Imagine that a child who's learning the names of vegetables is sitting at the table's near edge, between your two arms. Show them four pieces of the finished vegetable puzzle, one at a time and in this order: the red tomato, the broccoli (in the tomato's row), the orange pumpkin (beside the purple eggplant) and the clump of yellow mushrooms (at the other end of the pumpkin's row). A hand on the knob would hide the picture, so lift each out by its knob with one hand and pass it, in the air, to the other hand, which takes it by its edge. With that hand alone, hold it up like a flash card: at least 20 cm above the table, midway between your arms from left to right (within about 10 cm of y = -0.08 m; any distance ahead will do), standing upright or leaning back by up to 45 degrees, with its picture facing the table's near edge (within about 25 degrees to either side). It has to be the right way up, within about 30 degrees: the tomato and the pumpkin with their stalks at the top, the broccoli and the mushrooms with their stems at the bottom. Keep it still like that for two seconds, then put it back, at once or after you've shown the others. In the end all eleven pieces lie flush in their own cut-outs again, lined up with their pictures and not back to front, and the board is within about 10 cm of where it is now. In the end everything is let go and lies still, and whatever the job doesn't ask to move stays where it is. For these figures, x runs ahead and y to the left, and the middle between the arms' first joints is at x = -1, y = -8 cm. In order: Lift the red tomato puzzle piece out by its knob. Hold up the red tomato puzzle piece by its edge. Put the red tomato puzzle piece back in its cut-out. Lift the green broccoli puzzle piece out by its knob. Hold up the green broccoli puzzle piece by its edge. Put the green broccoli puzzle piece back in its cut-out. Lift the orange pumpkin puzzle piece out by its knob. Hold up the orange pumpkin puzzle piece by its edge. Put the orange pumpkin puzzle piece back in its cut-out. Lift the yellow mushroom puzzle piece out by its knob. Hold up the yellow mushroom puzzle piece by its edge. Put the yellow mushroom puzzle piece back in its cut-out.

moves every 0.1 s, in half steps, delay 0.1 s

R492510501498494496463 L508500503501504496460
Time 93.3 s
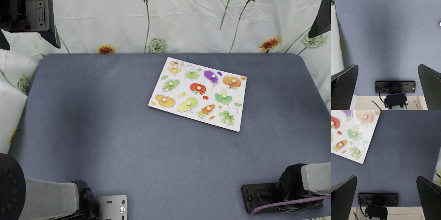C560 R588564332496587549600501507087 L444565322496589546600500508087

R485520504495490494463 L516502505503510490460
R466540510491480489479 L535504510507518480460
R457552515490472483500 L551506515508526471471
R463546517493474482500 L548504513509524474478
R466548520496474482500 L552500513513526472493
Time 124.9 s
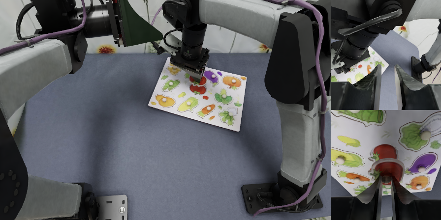C560 R534627349504600502543496590013 L502573339597502524521445419019

R513526472470478498490
R512524474474486498490
R510526473475490497490
R510530473477492498490
R510530473477494498490
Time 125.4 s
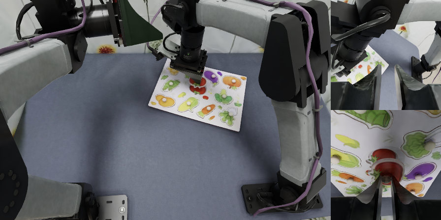C560 R534630349505600498533500594013 L502573339597502524521445419019

R510530473477496498490
R510526473478496499490
R509524474478496499490
R509522474478498499490
R509522474478498499490
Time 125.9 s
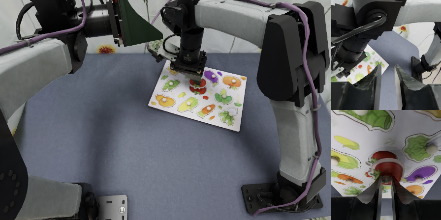C560 R534631349505600497532501595013 L502573339597502524521445419019

R509522474478498499490
R509520474481498499490
R509514474481498499490
R506506478487498498490
R505500484491500499490
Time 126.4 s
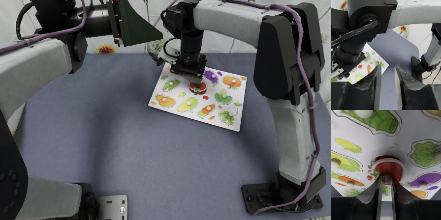C560 R535634348505599491531507595013 L502573339597502524521445419019

R503498492
hold
hold
hold
hold
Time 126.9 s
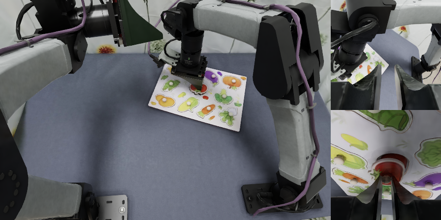C560 R536634346506599488531510595013 L502573339597502524521445419019

R503504502
R505506504500500500490
R505510504
R503512502498498499490
R502514501
R500512500
R499506502
R499504502
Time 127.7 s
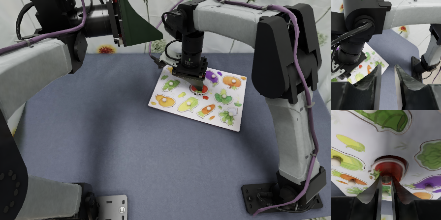C560 R537635346506599486531511594013 L502573339597502524521445419019

R499504502
R499504502
R499504502
R499504502
hold
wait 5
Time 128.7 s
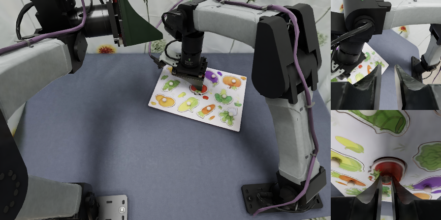C560 R536635346506599487531510595013 L502573339597502524521445419019

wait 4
R499498502
hold
R496498505503502500490
R497500508
R496500509504502501490
R495500511
R495500511
R495500511
R495500511
R495500511
R495500511
R495500511
R495500506
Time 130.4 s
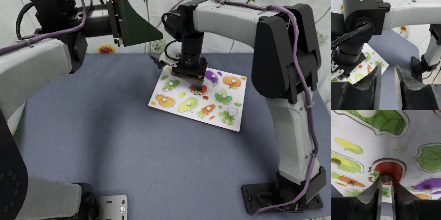C560 R536636347506599488531510595013 L502573339597502524521445419019

hold
hold
hold
R500498500500500500520
R500498500500500500520
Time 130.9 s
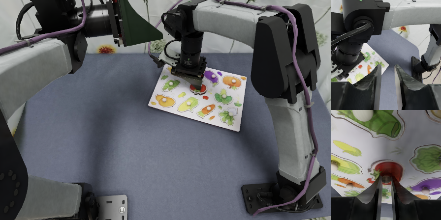C560 R536636347505599488531509595014 L502573339597502524521445419019

R500498500500500500516
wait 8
R500490500502500501500
R499482502503500502500
R498474503506500505500
R496466505508500506500
R496458505508500506500
R496450505508500506500
R503444502508500506520
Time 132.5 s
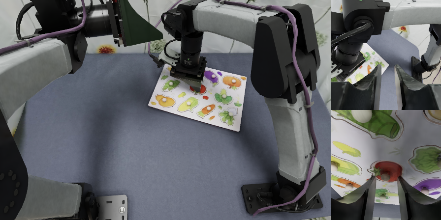C560 R535636348505599489531509595031 L502573339597502524521445419019

R510440497506500505520
R539448481509500504512
R564458470509498504500
R564468473509498504500
R565480485514498505500
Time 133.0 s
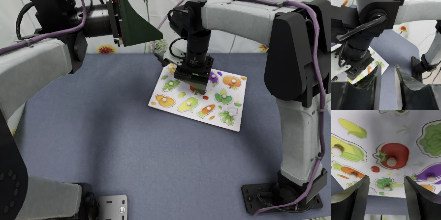C560 R540631344504599489532509594051 L502573339597502524521445419019

R560492492517496507500
R562496486515494506500
R545488496515494506500
R532492506518494506500
R526498504516492505500
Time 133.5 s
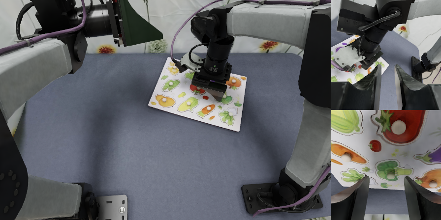C560 R552632339503600492533507594051 L502573339597502524521445419019

R527502500514494505500
R525498503512494504500
R517496507512496504500
R509498509512496504500
R508500506510496503500
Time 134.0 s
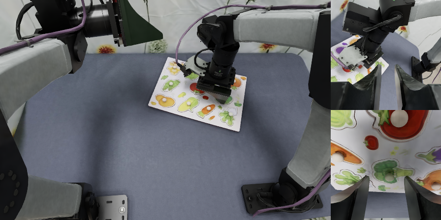C560 R555635338502600494532505595051 L502573339597502524521445419019

R508502506510496503500
R506500505510496503500
R508500503508496503500
R508498503508496503500
R508498503508496503500
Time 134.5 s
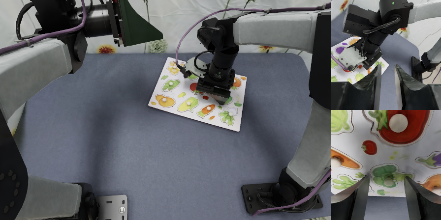C560 R555637338502600495532504595051 L502573339597502524521445419019

R508498503508496503500
R508498503506496502500
R508496503506496502500
R508498503506496502500
R508498503506498502500
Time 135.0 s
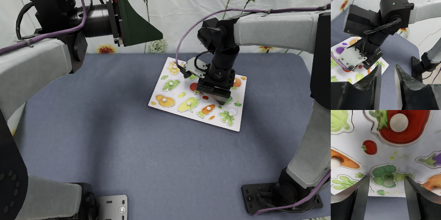C560 R555637338501600496531503595051 L502573339597502524521445419019

R505496504
R505498504
R503498502
hold
hold
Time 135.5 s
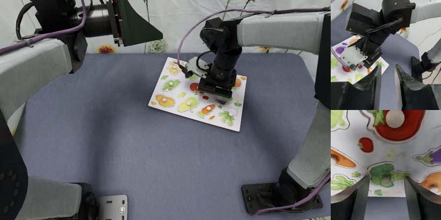C560 R556637339500600499530501595051 L502573339597502524521445419019

R500498497
R500496497
R500496497
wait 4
R500498497498500499460
R500498497498500499460
R500498497498500499466
R500498497498500499487
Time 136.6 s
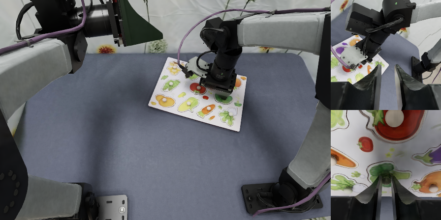C560 R556637339500600499530501595013 L502573339597502524521445419019

R500498497498500499488
R500498497498500499488
R500498497498500499488
R499490502502500501490
R499482504506500502490
R497474508508500503490
R496468509509500504490
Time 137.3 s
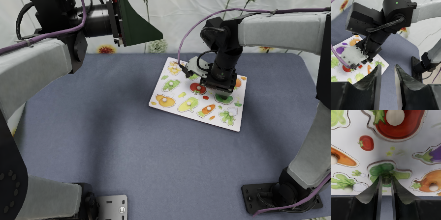C560 R556636339500600500530500595013 L502573339597502524521445419019

R495470506508500503490
R495472506505500504490
R494470508505502504490
R493466510505504504490
R486464512511518505490
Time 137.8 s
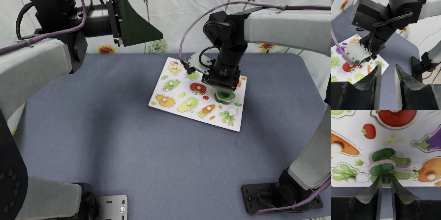C560 R557631339500600501530499595013 L502573339597502524521445419019

R481462513514530508490
R476460512517542510490
R471456513521548513490
R468454514522552514490
R465454517524554515490
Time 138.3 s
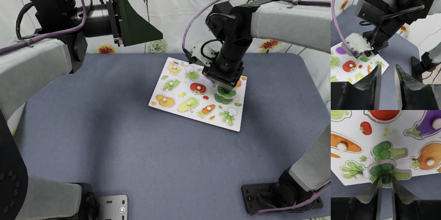C560 R555625338498600508548494587013 L502573339597502524521445419019

R464456519523556516490
R462456522523556519490
R461454523525556520490
R460452525526556522490
R459450529527556524490
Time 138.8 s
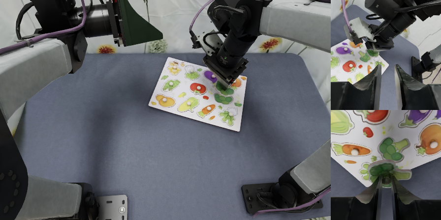C560 R551619337496598517574491567013 L502573339597502524521445419019

R458450531528556526490
R456448533527556527490
R455448534529554528490
R455448534529554531490
R454446536528554533490
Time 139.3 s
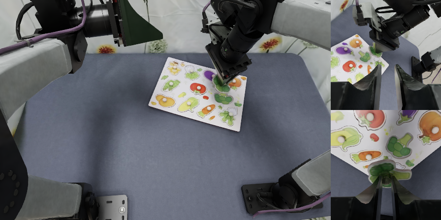C560 R547612336495596527592494539013 L502573339597502524521445419019

R454446536529554536490
R455448534527554534490
R454448536529552536490
R455450534527552537490
R455450534526550539490
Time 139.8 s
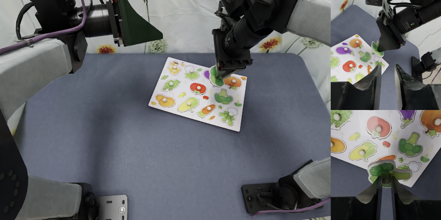C560 R542604337491591540599506509013 L502573339597502524521445419019

R459452532525550540490
R459454529523550539490
R459456529522550541490
R456456530522548541490
R459454529523548544490
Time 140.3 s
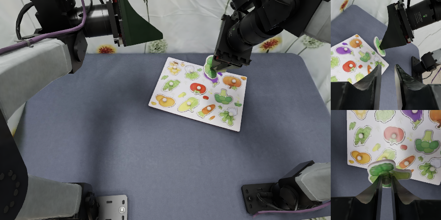C560 R537596338488585551595524481013 L502573339597502524521445419019

R460452531524548545490
R459450532523546546490
R458446534525546548490
R458446534524544549490
R459446532522544551490
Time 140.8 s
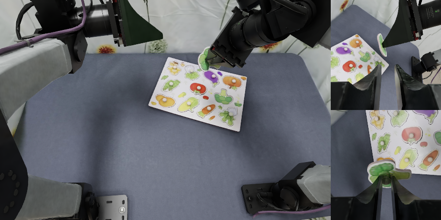C560 R533589338486579560580545460013 L502573339597502524521445419019

R459442532524544552490
R459440532523542554490
R458438531523542554490
R459438532523540556490 L507500500
R460440531523538554490 L513500502
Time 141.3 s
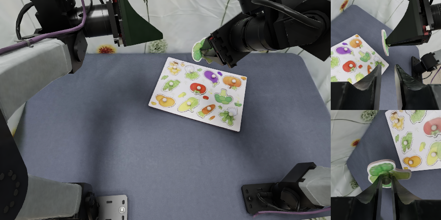C560 R528583339484571569555564447013 L502573339597502524521445419019

R468448531520530544490 L513500502
R470452530521526540490 L518500506
R474456528519522536490 L524500508
R477458525518518533490 L529500508
R477456525518516533490 L526502512
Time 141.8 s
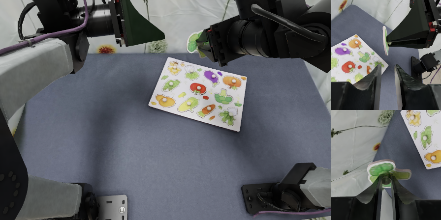C560 R526578340484565574534574442013 L503573339597502524521445419019

R475460524518514530490 L523502512
R475462521517514527490 L524504515
R475462521517512527490 L524506515
R479464522517510525490 L519506514
R482466521515508521490 L514508515
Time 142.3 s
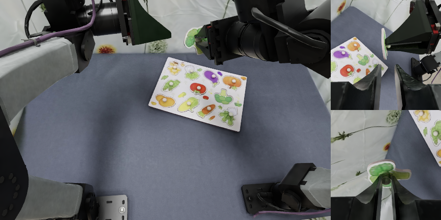C560 R524576340483562577522578442013 L507572339597501523520446418019

R482468521514506518490 L509510514
R480470520515504516490 L511510513
R480470520515502513490 L511512513
R481470519515502513490 L511512513
R483472517513502512490 L507510510
